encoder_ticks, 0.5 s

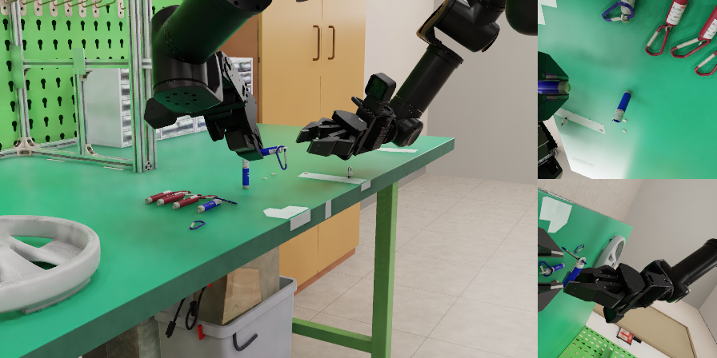R joints -49 -24 118 -44 -31 -69 -5, 404 13 102, 20 98 0, 86 -17 48, 26. L joints -58 45 -87 -66 156 50 19, 458 120 93, 7 -73 -68, 35 -62 70, 13. Camera -173 1087 297, 51 -83 -22, -85 -53 0
1491,1772,3386,1550,1698,1258,1986,26,1385,2565,1063,1292,3823,2612,2261,13

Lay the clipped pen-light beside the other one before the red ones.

1453,1652,3440,1219,1296,1456,2190,26,1414,2649,1066,1071,3962,2318,2439,11
